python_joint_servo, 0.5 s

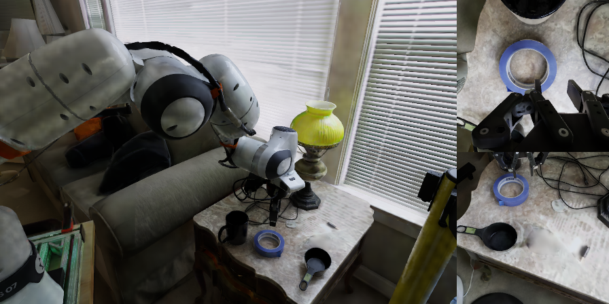R joints -2 63 17 -81 -23 141 63, 679 143 93, -2 -1 -100, 64 77 -2, 43. Camera 241 -444 717, 36 82 -45, 91 -41 0
arm.servo_j([-0.037, 1.106, 0.292, -1.422, -0.409, 2.454, 1.106])
arm.gripper.move(0.043)

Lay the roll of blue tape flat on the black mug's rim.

arm.servo_j([0.013, 1.261, 0.255, -1.308, -0.428, 2.521, 1.132])
arm.gripper.move(0.042)
